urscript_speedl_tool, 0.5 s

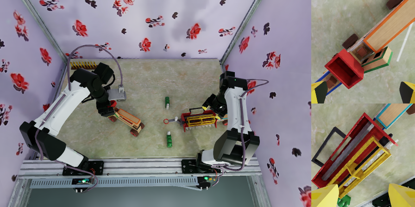R 299 738 362, -4 100 2, 77 4 -64, 55. L -209 708 381, 12 99 9, 26 6 -96, 81. Camera 912, 2 88 48, 100 -2 0

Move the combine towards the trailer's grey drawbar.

speedl(in_tool([0.001, -0.002, -0.019, 0.08, 0.01, -0.71]), a=5) # right
rq_move(106) # right
speedl(in_tool([0.051, 0.027, 0.048, -0.15, 0.00, 0.68]), a=5) # left
rq_move(32) # left
